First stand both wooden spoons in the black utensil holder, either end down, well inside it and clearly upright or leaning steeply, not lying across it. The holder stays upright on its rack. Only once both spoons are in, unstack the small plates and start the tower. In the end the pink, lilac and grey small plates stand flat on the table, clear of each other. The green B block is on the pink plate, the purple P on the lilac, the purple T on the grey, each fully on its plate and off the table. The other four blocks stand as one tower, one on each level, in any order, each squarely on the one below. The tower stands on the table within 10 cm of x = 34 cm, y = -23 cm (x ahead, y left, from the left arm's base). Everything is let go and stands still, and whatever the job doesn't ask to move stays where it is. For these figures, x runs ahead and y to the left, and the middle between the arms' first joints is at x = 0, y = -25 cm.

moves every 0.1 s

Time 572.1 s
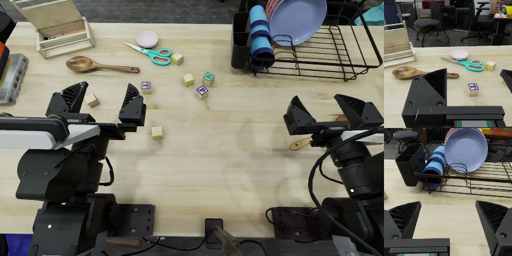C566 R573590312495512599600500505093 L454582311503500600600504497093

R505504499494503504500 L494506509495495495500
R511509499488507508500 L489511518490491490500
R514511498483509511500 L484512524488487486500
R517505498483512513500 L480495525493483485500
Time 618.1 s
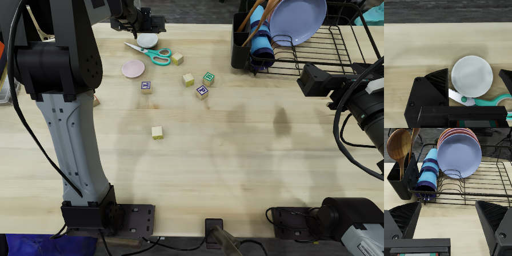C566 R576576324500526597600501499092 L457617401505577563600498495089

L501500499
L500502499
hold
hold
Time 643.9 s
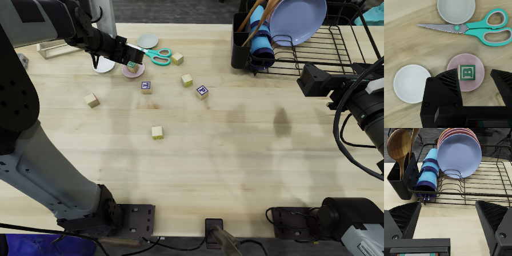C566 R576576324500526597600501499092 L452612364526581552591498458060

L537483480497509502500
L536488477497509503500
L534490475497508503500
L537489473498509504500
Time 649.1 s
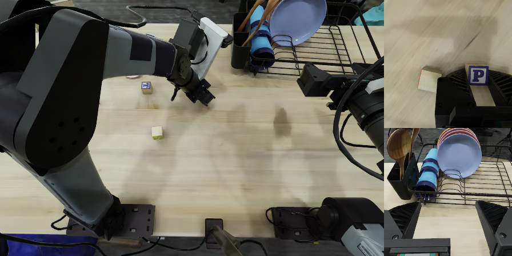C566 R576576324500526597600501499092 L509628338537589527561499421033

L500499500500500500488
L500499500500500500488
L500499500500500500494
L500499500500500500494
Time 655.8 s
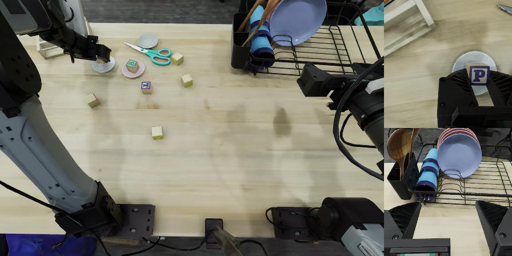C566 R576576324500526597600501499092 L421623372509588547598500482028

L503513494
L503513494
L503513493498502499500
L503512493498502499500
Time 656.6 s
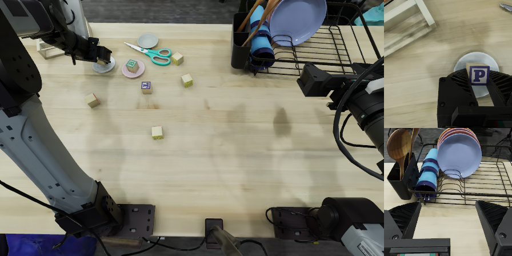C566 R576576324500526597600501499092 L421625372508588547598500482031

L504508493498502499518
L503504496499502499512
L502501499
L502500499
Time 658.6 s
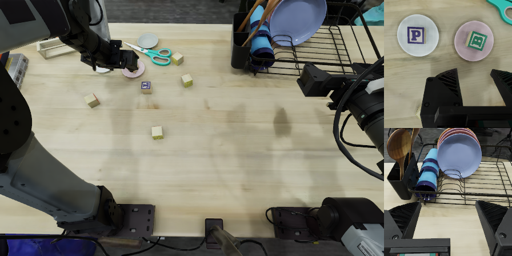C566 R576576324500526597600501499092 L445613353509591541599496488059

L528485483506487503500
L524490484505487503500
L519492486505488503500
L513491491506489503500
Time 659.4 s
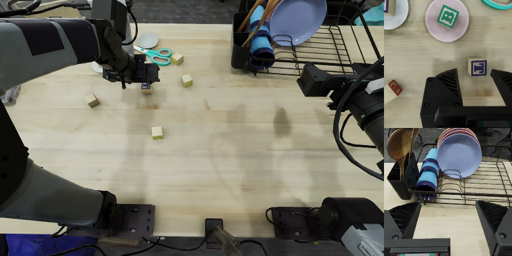C566 R576576324500526597600501499092 L460616343504591541600497499059

L505490498506495503500
L503488501506495503500
L501487502506495503500
L500487502506495502500
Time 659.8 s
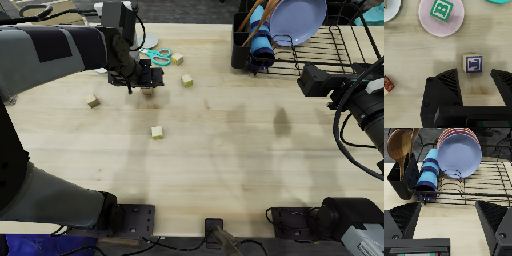C566 R576576324500526597600501499092 L463618341503591541600497500059

L500488502506495502500
L500488502506495502500
L499486504506496503500
L498485505506496503500
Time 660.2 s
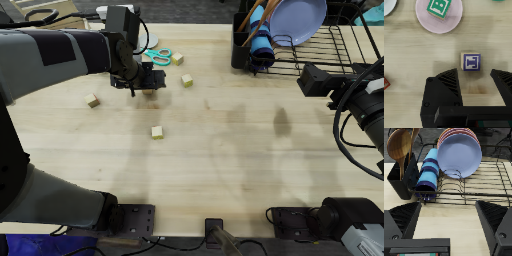C566 R576576324500526597600501499092 L464619340502591541600497501059

L496484505506496503500
L496484505506497502500
L496484504505497502500
L496484504505497502500
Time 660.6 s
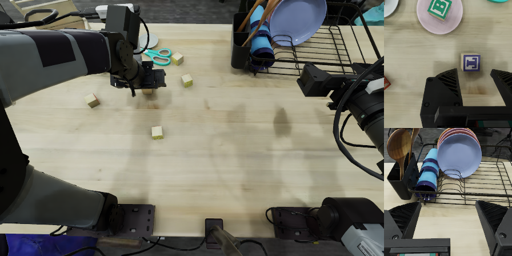C566 R576576324500526597600501499092 L464618340501590543600497502059

L496486504505497502500
L497492502503498502500
L499497501
hold
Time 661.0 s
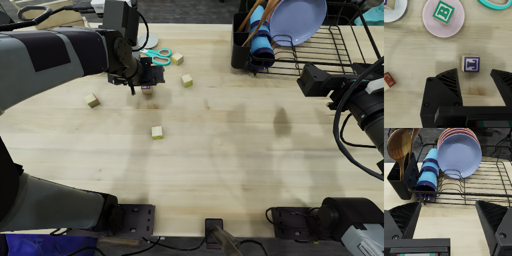C566 R576576324500526597600501499092 L463615341499589546600499504059

hold
hold
hold
L501508501499500500494
L501515502499500500494
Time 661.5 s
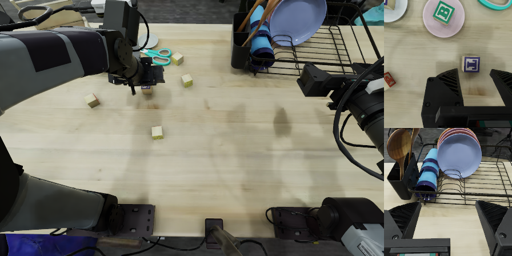C566 R576576324500526597600501499092 L463615341499589546600499505058

L501524504499500500493
L501533504
L501533504
L501527505
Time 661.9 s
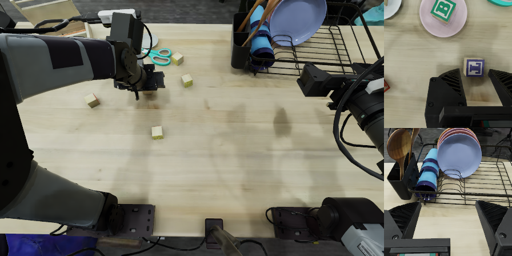C566 R576576324500526597600501499092 L463622342498589545600499505051

L501518506
L501515506
L500513504
L500513501
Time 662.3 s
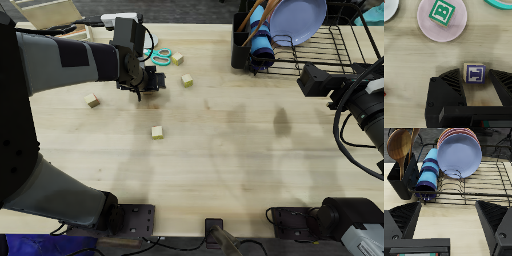C566 R576576324500526597600501499092 L463624344499588547600499505051

L499512499
L499511498
L499511498
L499511498
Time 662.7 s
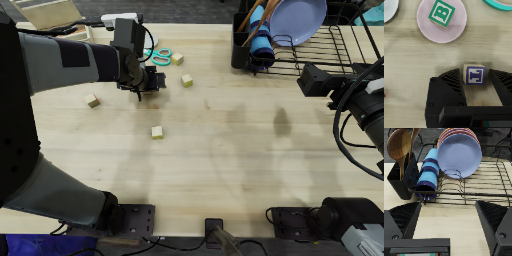C566 R576576324500526597600501499092 L463625344499588548600499505051

L499511497498500500494
L499509497498501500494
L500505498499501500488
L501501501500501500488
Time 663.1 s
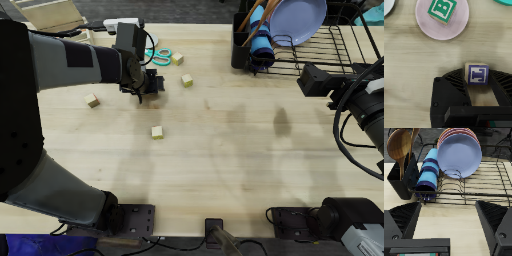C566 R576576324500526597600501499092 L463627343498589546600499505039

L501499501500501500488
L501499501500501500488
L501499501500500500488
L501499500500501500488
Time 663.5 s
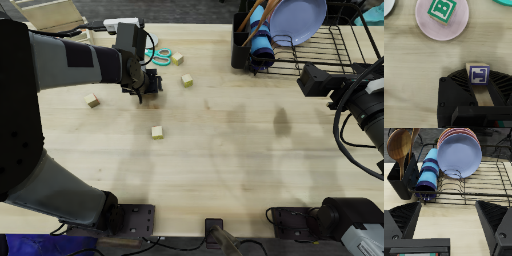C566 R576576324500526597600501499092 L463627343498589546600499505028

L501499501500500500494
L500499501500500500494
L501489501500500499494
L500479501500500499504
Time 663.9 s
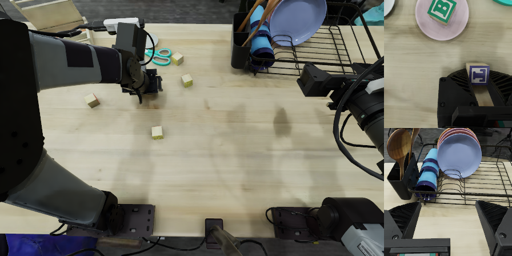C566 R576576324500526597600501499092 L463627343498589545600499505028

L500464503
L501450507
L500452520
L497461529
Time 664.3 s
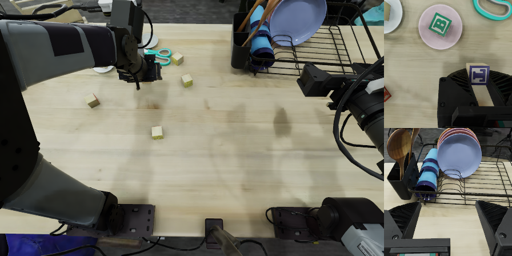C566 R576576324500526597600501499092 L464616349499588547600499504028

L495480534
L493497535497500500500
L494506534495501500500
L496504523496501500500
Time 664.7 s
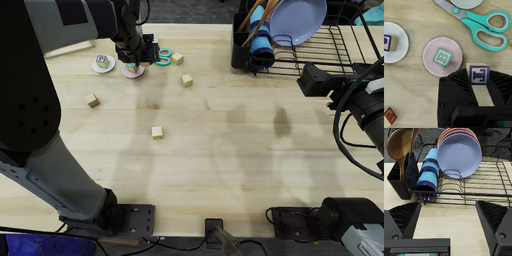C566 R576576324500526597600501499092 L462614362499588547600499505028

L497498527
L497495532
L496495541
L495498531
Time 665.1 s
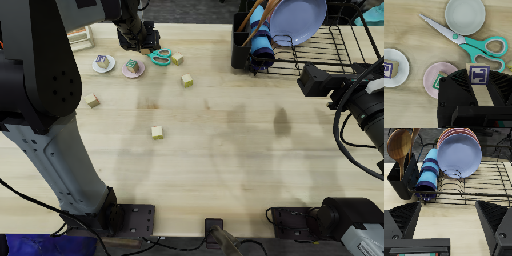C566 R576576324500526597600501499092 L462613375499588548600499504028

L494502527
L495504528
L496504534
L496505528
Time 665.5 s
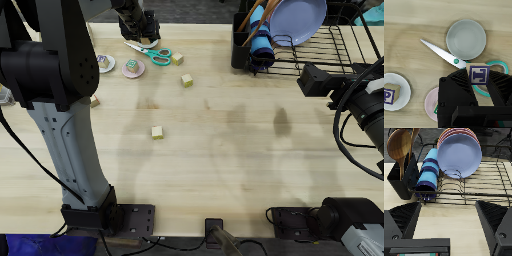C566 R576576324500526597600501499092 L460614386499588548600499504028

L496507519
L496507513
L496507512
L497507509
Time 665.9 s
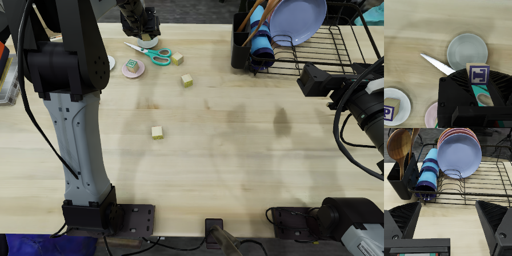C566 R576576324500526597600501499092 L460617393499588548600499504028

L497506507
L497505506
L497504506
L497503506
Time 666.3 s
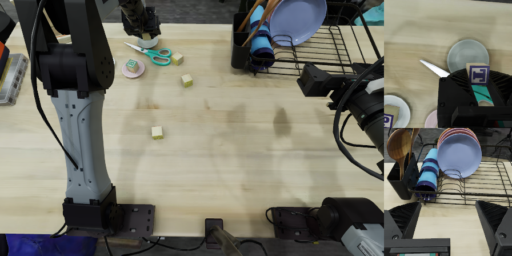C566 R576576324500526597600501499092 L460618395499588547600499504028

L497503505
L497504504
L498503502
L498502500
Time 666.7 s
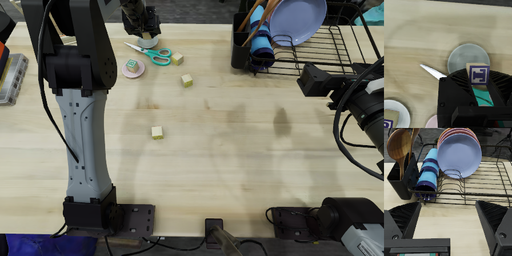C566 R576576324500526597600501499092 L459619397499588547600499504028

L498501499
L498500499
L498500500
hold
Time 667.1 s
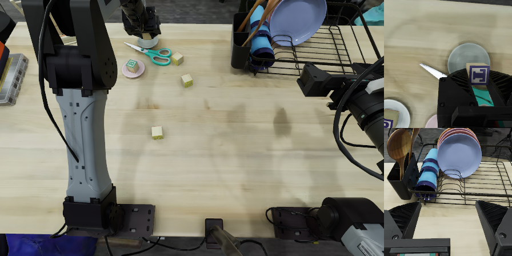C566 R576576324500526597600501499092 L459619397499589546600499504028

hold
hold
hold
hold
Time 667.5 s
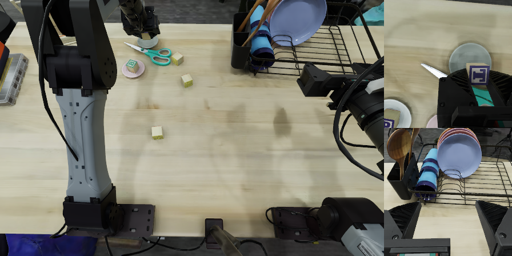C566 R576576324500526597600501499092 L459620397499589546600499504028

hold
hold
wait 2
L499504503
L498508506
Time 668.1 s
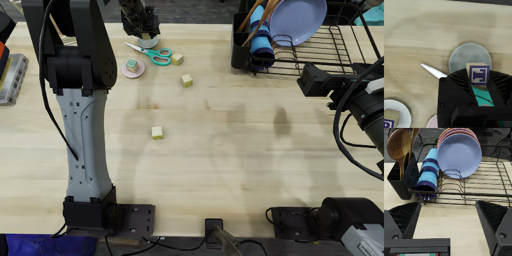C566 R576576324500526597600501499092 L459620397499589546600499504028

L497513507
L496516505
L497514504
L498509505
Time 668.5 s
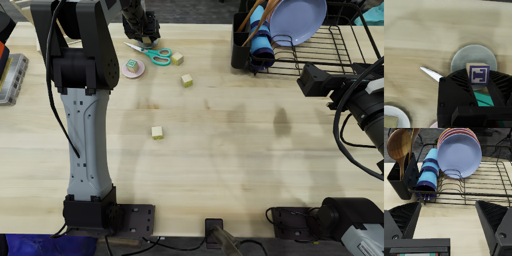C566 R576576324500526597600501499092 L458625398499590544600499504028

L499507505503500500500
L499507504
L499508502
L499506501
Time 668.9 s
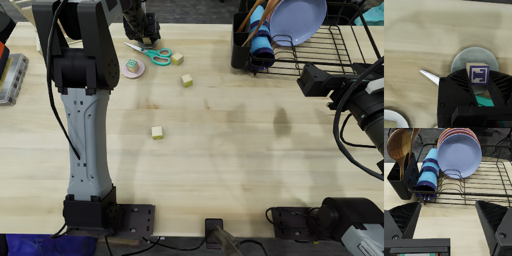C566 R576576324500526597600501499092 L458626399499589545600499504028

L499504501
L499504500
L499504499
L499504499
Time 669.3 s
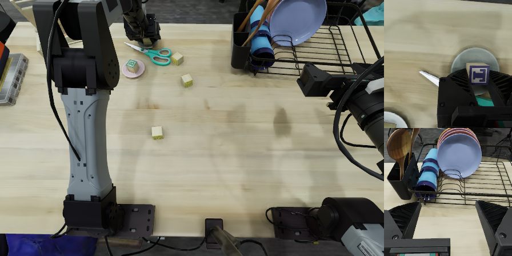C566 R576576324500526597600501499092 L458627399499589546600499504028

L499501500501500500518
L499500499500500500518
L500499498500500500512
L499499496
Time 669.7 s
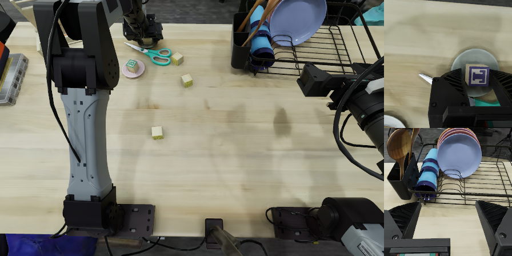C566 R576576324500526597600501499092 L458627400500588548600498504045

L499499496
L499499496
L500490496
L500481496500499500500
L500463496501500500511
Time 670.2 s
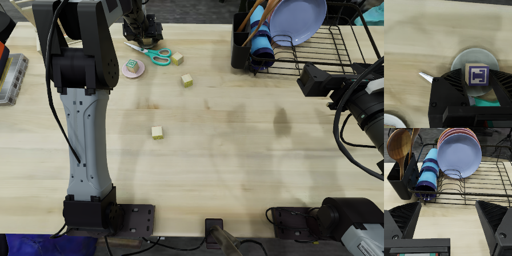C566 R576576324500526597600501499092 L458627399500589546600499504047

L500445497504500500511
L504438496505498500510
L509434497508497500500
L518444490508494500500
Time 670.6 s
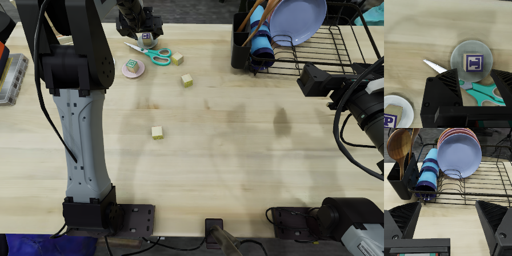C566 R576576324500526597600501499092 L458617395499589545600499505059

L525458481507492500500
L527475479505492500500
L529483481505491500500
L526484483506489500500
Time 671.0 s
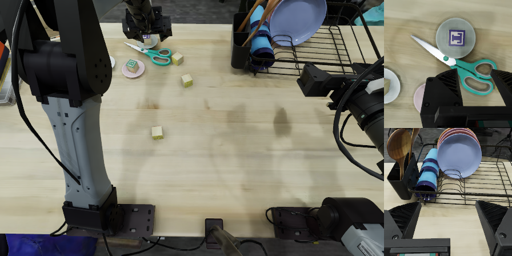C566 R576576324500526597600501499092 L467614384497590543600499509059

L525482480506488500500
L517476491508490500500
L519474493509490500500
L520476490509488500500
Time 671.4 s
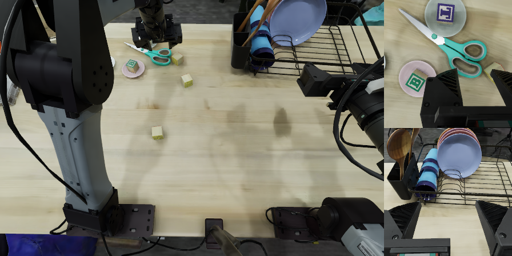C566 R576576324500526597600501499092 L474613376493591541599500516059

L523480480507487500500
L519481487507490500500
L521480487507490500500
L520482484507488500500
